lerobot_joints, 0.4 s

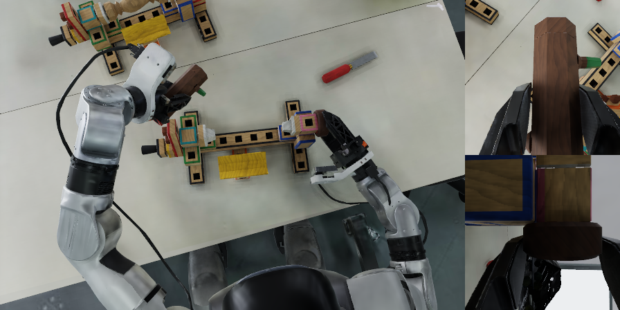R joints 10 -33 -12 -16 -54 -27 -1, 294 -180 113, 92 39 0, 0 0 100, 51. L joints -97 50 -59 33 -55 63 -53, 385 72 183, 27 -60 -75, -78 -59 19, 34. Camera 146 32 834, 16 -4 -99, -22 -98 0
{"right_j1.pos": 10.3, "right_j2.pos": -32.8, "right_j3.pos": -11.8, "right_j4.pos": -15.7, "right_j5.pos": -54.4, "right_j6.pos": -27.4, "right_j7.pos": -0.6, "right_grip.pos": 62, "left_j1.pos": -96.5, "left_j2.pos": 49.6, "left_j3.pos": -59.4, "left_j4.pos": 32.6, "left_j5.pos": -54.8, "left_j6.pos": 63.2, "left_j7.pos": -52.6, "left_grip.pos": 42}

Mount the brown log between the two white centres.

{"right_j1.pos": 10.3, "right_j2.pos": -32.8, "right_j3.pos": -11.8, "right_j4.pos": -15.7, "right_j5.pos": -54.4, "right_j6.pos": -27.4, "right_j7.pos": -0.6, "right_grip.pos": 11, "left_j1.pos": -99.3, "left_j2.pos": 42.3, "left_j3.pos": -64.9, "left_j4.pos": 38.2, "left_j5.pos": -49.8, "left_j6.pos": 52.2, "left_j7.pos": -68.4, "left_grip.pos": 0}
